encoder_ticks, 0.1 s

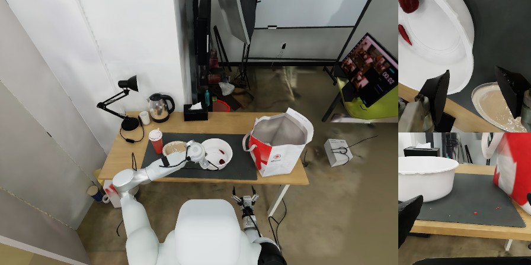R joints -104 87 33 132 0 1 -1, 404 -225 111, 100 -1 -2, 0 -100 8, 98. L joints -20 -62 46 -96 30 11 84, 580 19 134, 45 -6 -89, -49 81 -31, 48. Camera -113 9 1161, 67 1 -75, 0 -100 -2
864,3038,2419,3551,2046,2055,2039,98,1817,1338,2572,956,2386,2169,3009,48

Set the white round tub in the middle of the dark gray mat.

864,3038,2419,3551,2046,2055,2039,98,1826,1332,2581,972,2394,2163,2992,48
